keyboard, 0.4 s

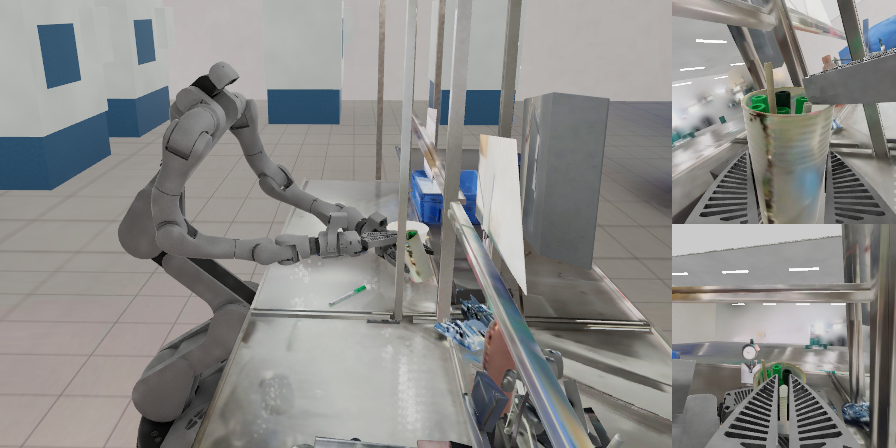R 184 656 1682, 99 -7 11, 11 -3 -99, 11. L 256 733 1681, 62 12 -78, -77 32 -56, 95. Camera 837, 0 34 94, 100 0 0

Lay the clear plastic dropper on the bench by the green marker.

R> a6 r15 x6 L> r2 x5
